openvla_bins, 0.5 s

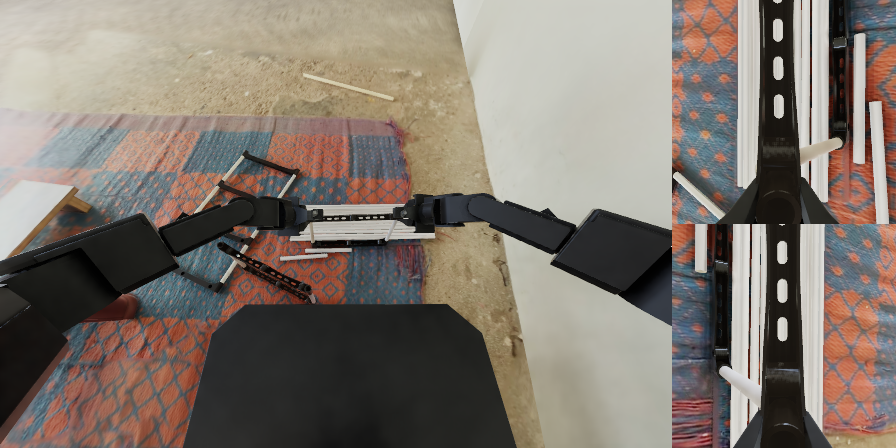R 195 -23 639, -44 4 90, -1 -100 4, 18. L -89 -15 635, 41 4 91, 2 100 -6, 18. Base. Camera 771, 0 -49 -87

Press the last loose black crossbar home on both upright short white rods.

128 127 127 128 128 128 0 128 127 129 128 127 127 0 133 126 128
